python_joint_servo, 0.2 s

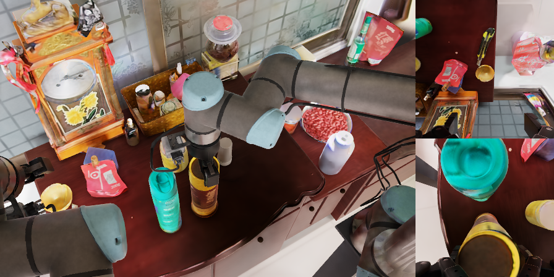R joints 124 -91 104 -104 -90 -225, 315 31 245, 0 0 -100, 98 -18 0, 75. L joints 72 -125 112 -104 -82 -16, 381 402 427, 47 0 -88, 1 100 0, 88. Camera -98 252 1118, 47 -27 -84, -49 -87 0
right.servo_j([2.169, -1.584, 1.822, -1.808, -1.571, -3.923])
right.gripper.move(0.075)
left.servo_j([1.253, -2.186, 1.953, -1.808, -1.430, -0.274])
left.gripper.move(0.088)

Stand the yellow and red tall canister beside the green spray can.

right.servo_j([2.172, -1.581, 1.826, -1.814, -1.570, -3.933])
right.gripper.move(0.035)
left.gripper.move(0.087)
